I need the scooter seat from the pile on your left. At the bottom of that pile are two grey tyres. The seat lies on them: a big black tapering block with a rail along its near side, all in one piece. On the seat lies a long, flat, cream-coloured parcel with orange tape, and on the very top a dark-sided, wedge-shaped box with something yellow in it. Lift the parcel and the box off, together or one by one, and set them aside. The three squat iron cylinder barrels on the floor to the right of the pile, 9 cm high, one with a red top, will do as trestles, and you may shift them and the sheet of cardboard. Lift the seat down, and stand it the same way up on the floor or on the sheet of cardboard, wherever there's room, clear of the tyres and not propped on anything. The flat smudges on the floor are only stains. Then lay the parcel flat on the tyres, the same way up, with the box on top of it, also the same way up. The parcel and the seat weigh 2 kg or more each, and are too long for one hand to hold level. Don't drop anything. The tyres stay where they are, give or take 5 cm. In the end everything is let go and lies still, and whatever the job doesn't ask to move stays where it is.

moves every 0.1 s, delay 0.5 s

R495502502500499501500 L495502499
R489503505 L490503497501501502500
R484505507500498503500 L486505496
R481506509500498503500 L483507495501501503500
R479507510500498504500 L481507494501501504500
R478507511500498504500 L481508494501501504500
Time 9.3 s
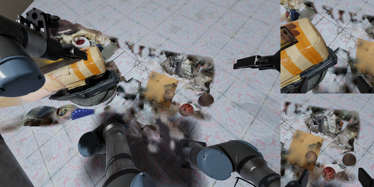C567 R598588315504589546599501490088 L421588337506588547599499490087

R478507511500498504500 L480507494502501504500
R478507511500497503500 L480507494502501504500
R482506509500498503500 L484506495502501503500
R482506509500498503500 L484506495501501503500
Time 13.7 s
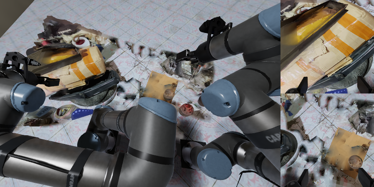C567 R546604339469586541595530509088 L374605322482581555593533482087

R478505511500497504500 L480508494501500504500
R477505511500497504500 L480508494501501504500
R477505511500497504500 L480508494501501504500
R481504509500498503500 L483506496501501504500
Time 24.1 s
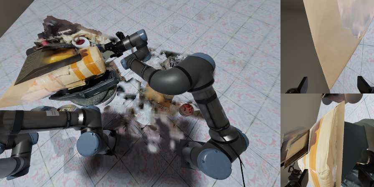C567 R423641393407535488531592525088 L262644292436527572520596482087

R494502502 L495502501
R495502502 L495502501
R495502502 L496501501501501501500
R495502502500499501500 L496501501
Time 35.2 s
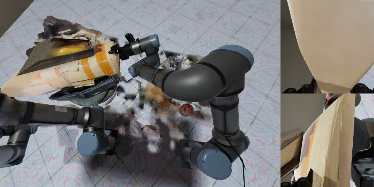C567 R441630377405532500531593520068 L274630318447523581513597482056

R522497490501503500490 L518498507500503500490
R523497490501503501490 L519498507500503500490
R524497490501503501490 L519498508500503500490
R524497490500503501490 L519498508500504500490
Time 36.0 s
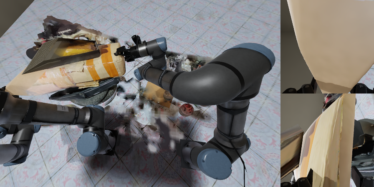C567 R451629373405532504532593519068 L282630321450523584512597481056

R520497491500503500490 L517499506500502500490
R521498491 L518499507500503500490
R523498490500503501490 L519499508500503500490
R523498490500503501490 L520499508500503500490
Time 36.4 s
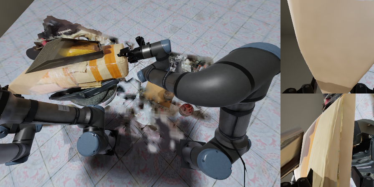C567 R457629371405531506532593517068 L286630323453523585512597480056

R524498489501503501490 L520499508500503500490
R524497489501503500490 L520499508500503500490
R524497489501503500490 L520499508500503500490
R519497491 L516499507
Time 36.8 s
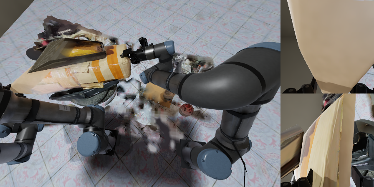C567 R461629369405532508533593517068 L289630324454523586511597480056

R519498491 L517499507500503500490
R520498491500503500490 L517499507500503500490
R521498490 L519500507500503500490
R523498489500503500490 L520500507500503500490
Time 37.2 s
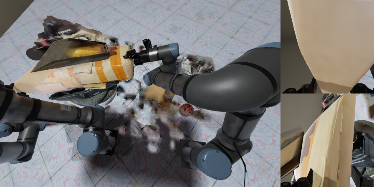C567 R467629366406531511533593516068 L294630326456523587511597480056

R523499489500503500490 L521500508500504500490
R524499489500503501490 L521499508500504500490
R524499489500503501490 L521499508500504500490
R524499489501503501490 L521499508500503500490
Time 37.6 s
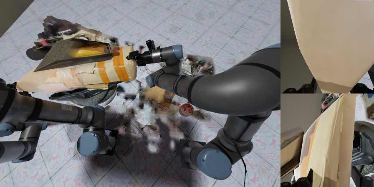C567 R471629365406531512533593515068 L297629327458523588510597479056

R519498491 L517500506
R519498490501503500490 L517500506500502500490
R519498490 L517500506500503500490
R521498490500503500490 L519500507500503500490
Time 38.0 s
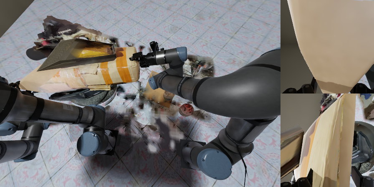C567 R476630362406531515533593514068 L302630330460523589509597479056

R522499489 L521500508500503500490
R523499489500503500490 L522500508500503500490
R524499489500503500490 L522500508500503500490
R524499488500503500490 L522500508500504500490
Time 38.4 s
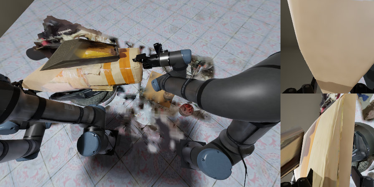C567 R481630360406531517533593513068 L306630331462523589509597479056

R524499488500503500490 L522500508500504500490
R519499491 L518500507500503500490
R519499491501503500490 L518499507
R520499491 L518499507500503500490
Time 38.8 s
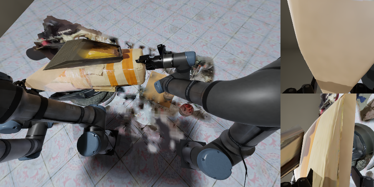C567 R485630358407531519534593513068 L310630333464523590509597478056

R521499490501503500490 L520499507500503500490
R522499489501503500490 L521500507500503500490
R523499488501503500490 L522500508500503500490
R524499488501503501490 L522500508500503500490
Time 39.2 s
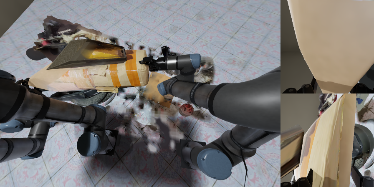C567 R491630355407531521534593511068 L315630335466524591508597478056

R524499488500503501490 L523500508501503500490
R524499488500503501490 L523500508501504500490
R519499490 L518501506
R519499490500502500490 L518500506
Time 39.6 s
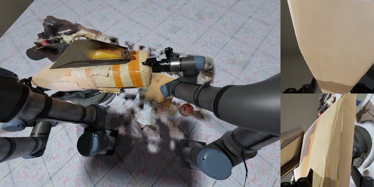C567 R496630353408531523534593511068 L319630336468524592507597478056

R519499490501502500490 L519500507500503500490
R521499489501503500490 L520500507
R522499488501503500490 L522500508500503500490
R523499488501503500490 L523501508500503500490
